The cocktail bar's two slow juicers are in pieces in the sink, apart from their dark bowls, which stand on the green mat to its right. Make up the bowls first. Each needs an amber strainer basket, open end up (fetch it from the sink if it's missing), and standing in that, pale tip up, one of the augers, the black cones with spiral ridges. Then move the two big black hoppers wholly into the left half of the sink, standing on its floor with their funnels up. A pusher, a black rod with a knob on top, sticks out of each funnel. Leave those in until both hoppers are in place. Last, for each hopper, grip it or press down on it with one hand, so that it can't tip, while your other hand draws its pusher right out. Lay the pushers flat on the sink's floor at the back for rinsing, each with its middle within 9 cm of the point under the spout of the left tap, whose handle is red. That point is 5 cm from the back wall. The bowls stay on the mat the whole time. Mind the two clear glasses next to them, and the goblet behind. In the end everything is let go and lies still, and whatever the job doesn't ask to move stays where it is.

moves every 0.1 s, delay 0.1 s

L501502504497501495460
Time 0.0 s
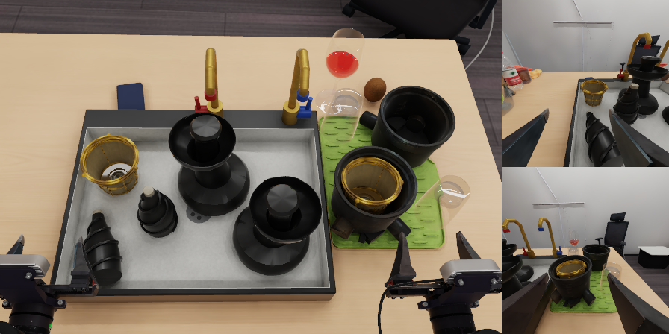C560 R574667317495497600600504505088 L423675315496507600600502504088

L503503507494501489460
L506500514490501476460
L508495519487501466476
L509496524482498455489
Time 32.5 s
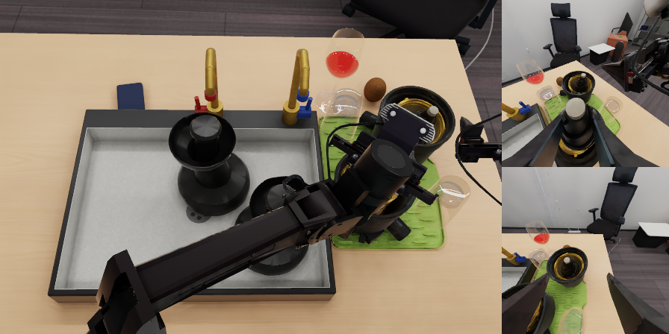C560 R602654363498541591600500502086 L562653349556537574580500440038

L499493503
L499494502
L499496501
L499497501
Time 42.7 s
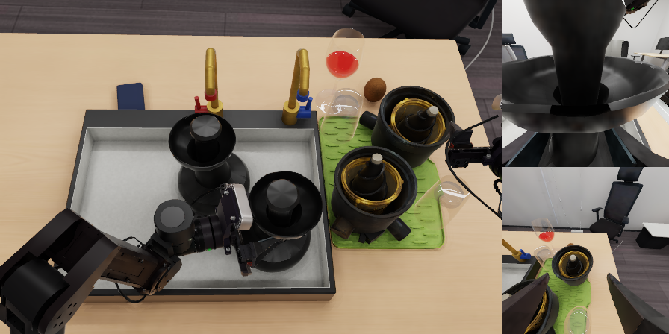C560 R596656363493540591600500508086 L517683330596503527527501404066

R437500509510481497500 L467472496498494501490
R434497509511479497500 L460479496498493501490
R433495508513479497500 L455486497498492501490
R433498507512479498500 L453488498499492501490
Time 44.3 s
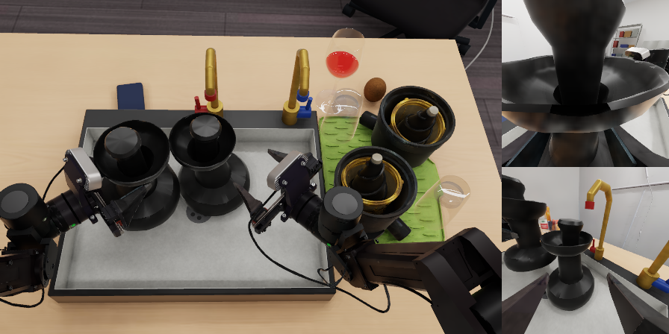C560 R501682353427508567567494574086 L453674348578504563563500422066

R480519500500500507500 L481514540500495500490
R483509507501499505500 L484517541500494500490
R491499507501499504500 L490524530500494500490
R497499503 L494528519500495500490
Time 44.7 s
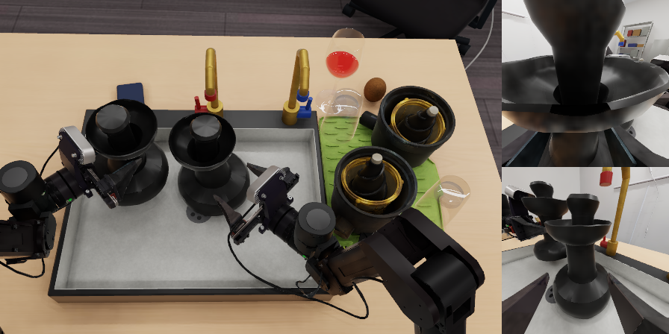C560 R494690352425505566567499575086 L446681363573504568568500427066

L498526508
L500520503
L500509502
L500502501
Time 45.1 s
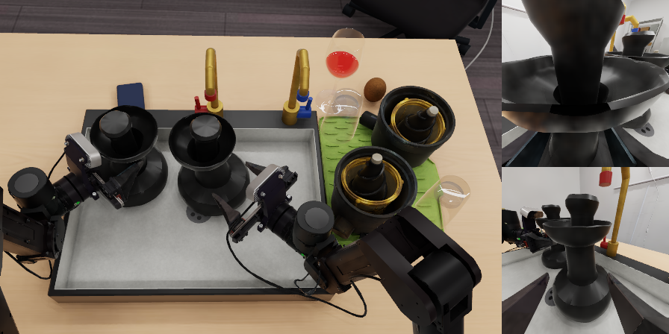C560 R493690353425504566566500575086 L445690366571504571571500429066

hold
L500502500
L500502500
hold
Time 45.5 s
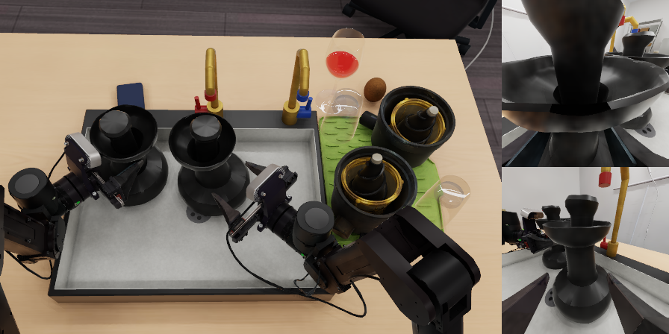C560 R493689353425504566566501575086 L445690367571503571571500429066

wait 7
R493499506 L500501500499500500522
R486498512 L500501500499500500522
R480500516 L500502500499500500518
R479504519 L500502499
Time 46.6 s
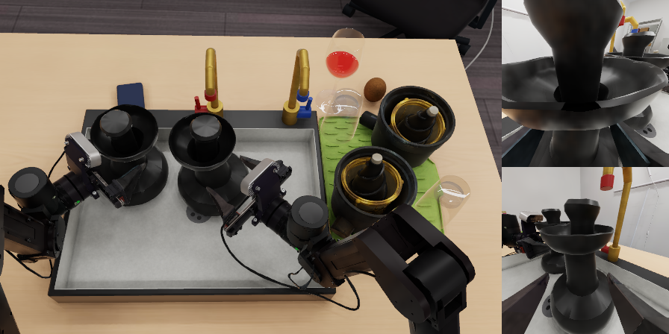C560 R489688356425502566566500575086 L445690367571503571571501429085

R481505519 L493501493
R483505517 L487500487
R486504513 L480498481
R489504510 L478497478
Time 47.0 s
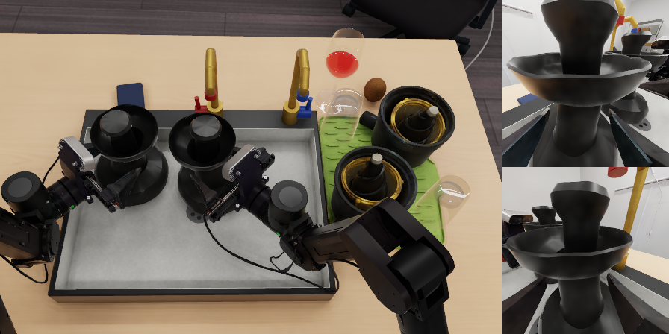C560 R482688362425502566566500575086 L441691364570504571571499430087

R494503506 L477497477
R498503502 L478497477
R500502501500501499460 L482497480
R500502501500501499460 L485497483
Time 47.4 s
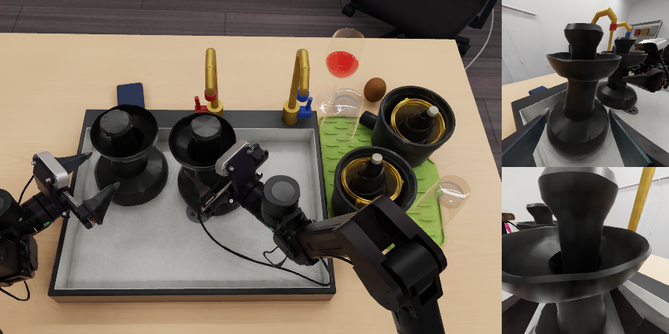C560 R480689364425503566566500575080 L433690355570504571571499430087

R500502500500501499460 L493498490
R499501500500500500460 L498499496
R499501500500500500460 L501499498
R499501500500500500460
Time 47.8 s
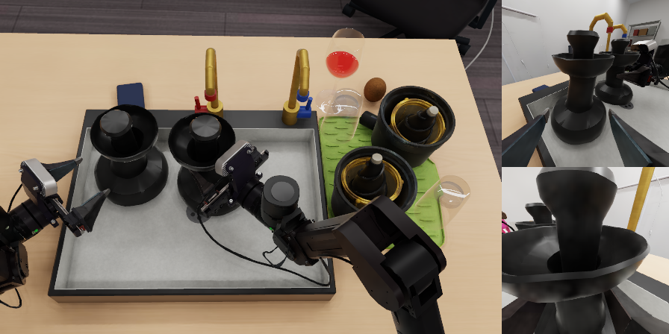C560 R480689365425503566566500575069 L430689352570503571571499430087

hold
R500490499 L490494501499500501488
R500480499 L479488504498499501488
R494474488500495500490 L474478502495497500493
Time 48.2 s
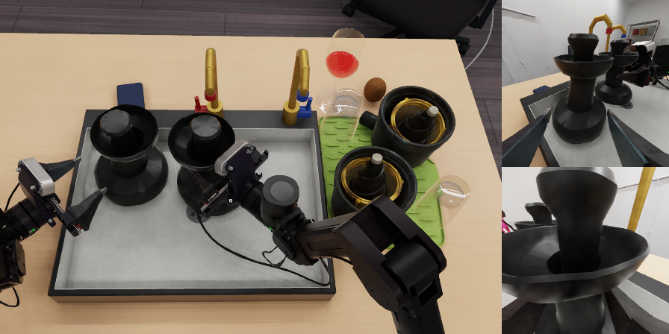C560 R480689364425504566566500575069 L428687353570504571571500430079

R489469477502491501490 L476472497493498499500
R481464466504488503490 L484465492492498499500
R477462461505487504490 L490464488491497499500
R473467460505487504490 L498463484491497500500
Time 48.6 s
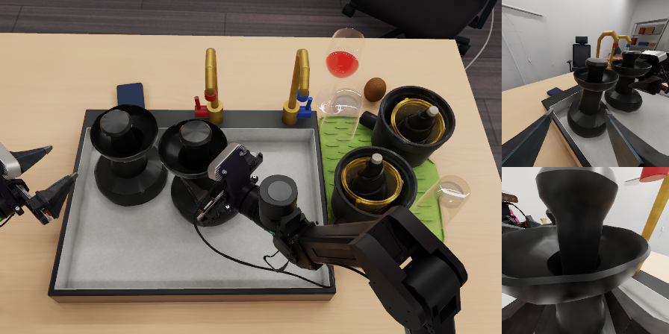C560 R476684355420509559559502581069 L419674351567508574574497433075

R472473461504487504490 L501464482491496501500
R470480463504486504490 L507465477490495502500
R468484465504486504490 L510468474490494503500
R466489469504486504490 L517472467489494505500
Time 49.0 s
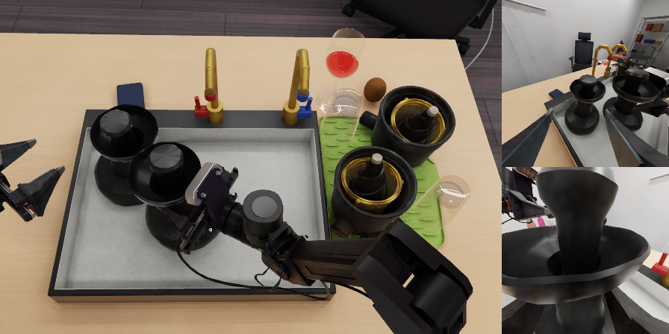C560 R465681340411508544545503589069 L421658344563516576577494437075

R463494471504486504490 L522476462489494507500
R464500474504486504490 L528489455487495511500
R464501477504487504490 L532502451485496513500
R473501484505490505490 L529518455485499513500
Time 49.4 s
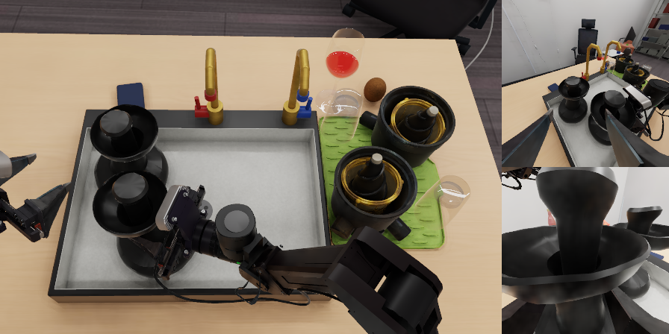C560 R451686329405509528529504596069 L431648329556532577581497442075

R481500490505493505490 L524528461486501512500
R491502496504496505490 L516529477488501510500
R496507498503498503490 L511525489490501507500
R499505499 L504515498494500504500
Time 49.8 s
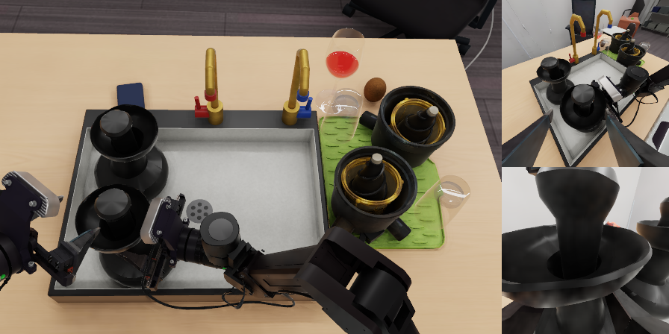C560 R445689325402505521521501598069 L440655316551550570580501440075

R500504499 L500508499496500501500
R500504499 L500503500
R500504499 L500502499
R500504499
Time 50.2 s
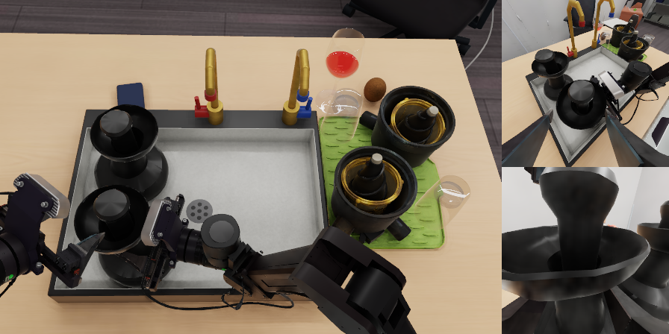C560 R445689325402503521521500598069 L441658316550554568580501440075

R500504499
R500504499
R500504500
R500504500
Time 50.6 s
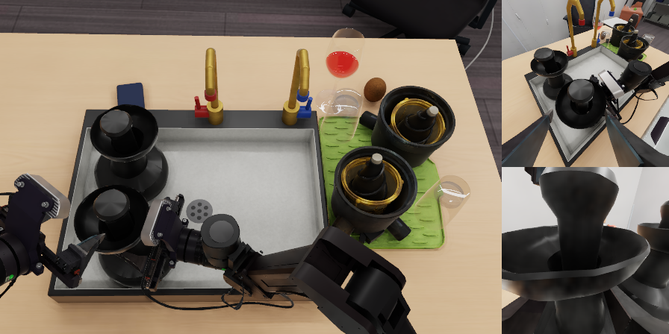C560 R445689325402502521521500598069 L441659316550554567580500440075

R501503499
R501503499
R501503500
R501503500
R501503499
R500503499
R500503500
R501503500
R500502499
R500502499
R500503500 L507506508
R500503500 L514511516
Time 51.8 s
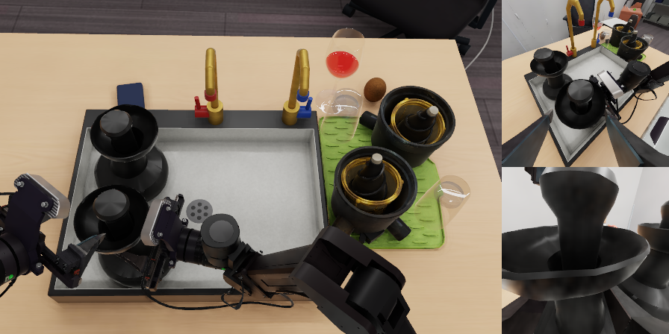C560 R445689325402502521521500598069 L441659316551554567580500439075

R500502499 L515516523
R500502499 L514517525501497501500
R500503500 L511514522501497501500
R500502500 L508510518501497500500
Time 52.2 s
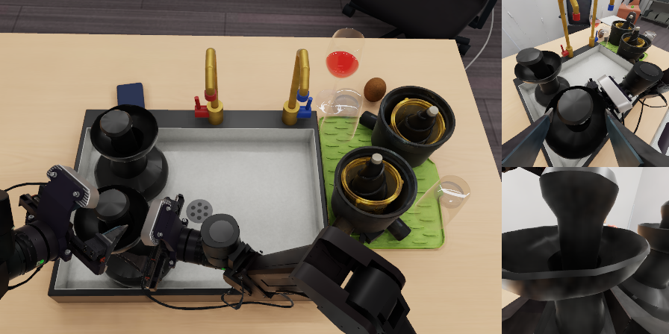C560 R445689325402502521521500598069 L448665323552555565578500438075

R500502500 L503505511501497500500
R500503500 L500502506
R500502499 L498500503501498500460
R500502500 L498501502501498500460
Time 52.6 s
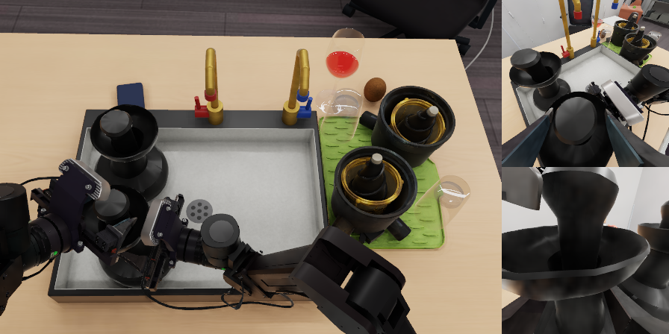C560 R445689325402502521521500598069 L450667326551555566579500439068

R500502500 L499501502501499500460
R500502500 L499501502500499500460
R500502500 L499501501500499501460
R500502500 L499501501500499501460
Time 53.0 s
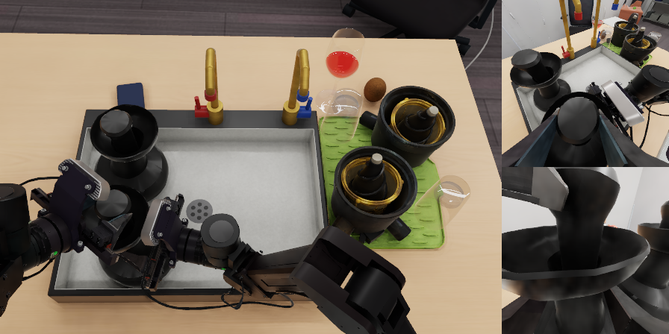C560 R445689325402502521521500598069 L450667326551554567579500439055

R500502499 L499501501
R500502499 L498501501
R500502499
R500502500
R500502499
R500502499
R500502500
R500502499
R500502499 L500492500
R500502499 L501483500
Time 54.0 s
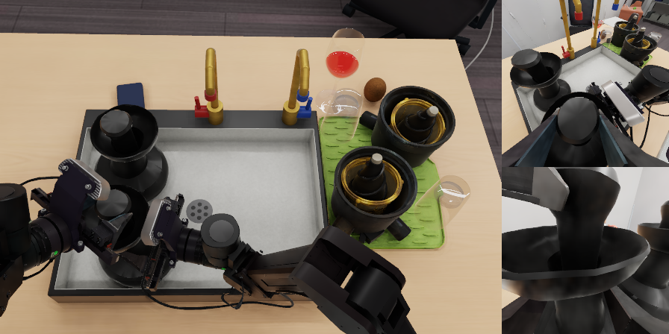C560 R445689325402502521521500598069 L450667327551554567579500439055

R500502500 L501471500
R500502500 L501463499
R500502500 L501460499
R500502500 L502460497
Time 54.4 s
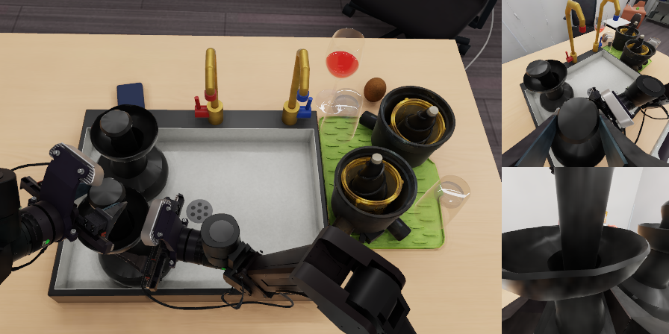C560 R445689325402502520520499598069 L449657327549555567581500441055

R500502500 L503461496
R500502500 L503461496
R500502500 L503463495
R500502500 L503465495
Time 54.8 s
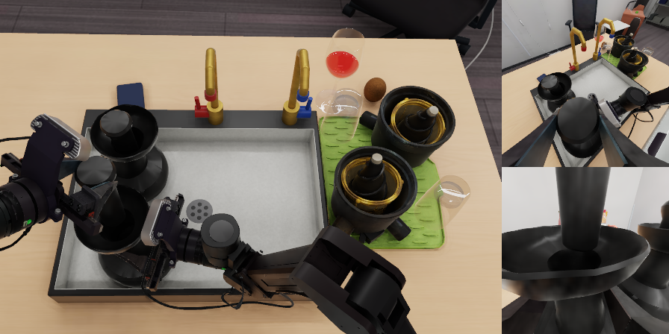C560 R445689325402502520520499598069 L449642328549555568581501441055

R500502500 L503471495
R500502500 L503475495
R500502499 L508482496501506504490
R500502500 L513487498503509509490
